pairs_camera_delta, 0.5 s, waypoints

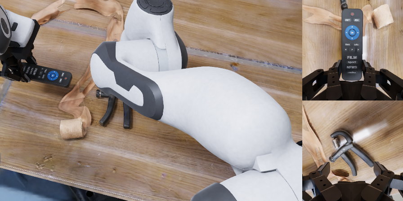R -67 -33 1055, -23 46 86, 71 68 -18, 85. L -313 -79 1047, 17 45 88, -23 88 -41, 39. Camera 1043, 0 -42 -91

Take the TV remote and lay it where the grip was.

R: position x=+20 y=+13 z=-30 rotation rx=-7.3 ry=+7.2 rz=+33.7 grip=+1 | L: position x=+33 y=+7 z=-3 rotation rx=+0.0 ry=+0.0 rz=-0.1 grip=-38
